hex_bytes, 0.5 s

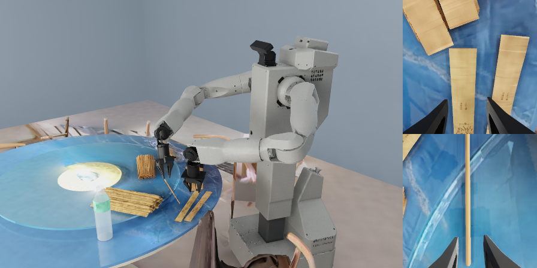R -170 813 1631, 11 95 -30, -93 0 -36, 26. L -31 848 1555, 5 99 14, 96 -1 -29, 40. Base. Camera 891, 0 34 94, 100 0 0

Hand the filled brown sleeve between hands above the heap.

7F47F981180B7FF80EB7B7FF7C880C8178038038D7800800800
